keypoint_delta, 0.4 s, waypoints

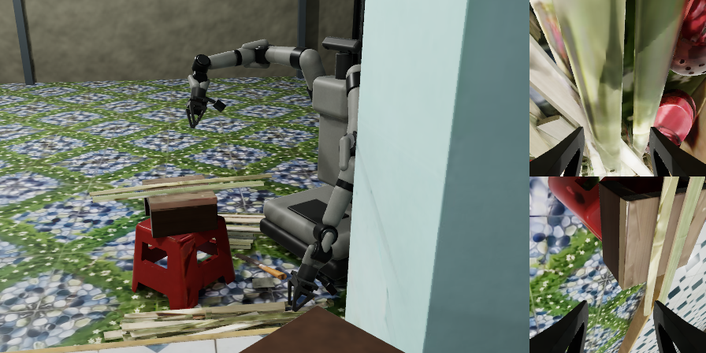R -265 495 1934, -10 84 -53, 33 -47 -82, 47. L 89 934 1400, -40 88 -27, 22 -20 -96, 48. Camera 1032, 0 34 94, 100 0 0

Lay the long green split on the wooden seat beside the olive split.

R500500500499502504501498496 L498525508500499495498501503
